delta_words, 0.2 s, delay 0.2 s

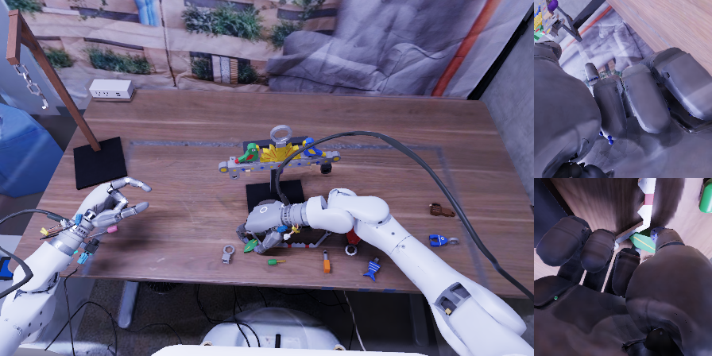R -41 869 394, -19 97 -15, 74 4 -67, 21, tips -47 -150 238, -46 -179 238, -19 -135 143, 4 -133 146, 21 -137 140. L -288 694 436, 98 20 4, -6 11 99, 34, tips -82 144 217, -82 188 217, -35 141 113, -14 141 110, 7 145 107. Camera 881, 0 81 58, 100 0 0

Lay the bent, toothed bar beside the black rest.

R left 2 down 1 near 1 tipaway 0 close 21t500500500i500500500m500500500r500500500 L left 6 down 2 ccw 1 tipright 1 open 3i500500500r500500500l500500500
